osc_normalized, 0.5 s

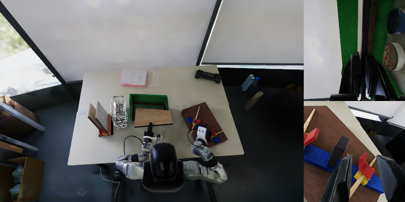R 239 -308 146, 71 -63 -33, -46 -76 46, 31. L 308 54 122, 98 -21 -6, -6 0 -100, 6. Camera -99 42 1175, 49 0 -87, -3 -100 -2

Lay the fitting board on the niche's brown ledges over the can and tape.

[-0.018, 0.002, -0.069, -0.104, -0.036, -0.376, 0.26, -0.002, -0.002, 0.002, 0.004, 0.002, 0.000, 1.00]
